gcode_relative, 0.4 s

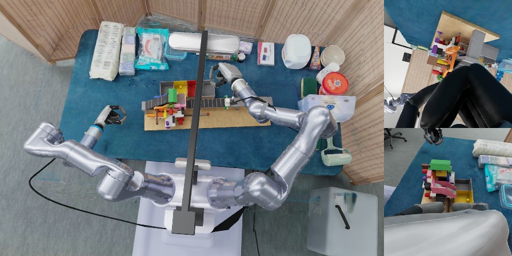R 462 -42 254, -16 77 -62, 98 20 1, 12, tips -10 102 112, -23 122 132, -28 81 85, -45 82 78, -63 85 73. L 312 324 137, 28 -91 -31, 89 36 -27, 13, tips -6 94 115, 14 113 144, 16 84 79, 34 89 74, 51 87 66. Camera -70 -10 1304, 29 3 -96, 9 -100 0

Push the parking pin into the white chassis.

T1 G91 G1 X-11.0 Y19.2 Z-14.6 A8.4 B11.5 C-7.5 S11.1
T2 G91 G1 X6.2 Y-10.7 Z-13.0 A-12.2 B10.2 C4.4 S11.2
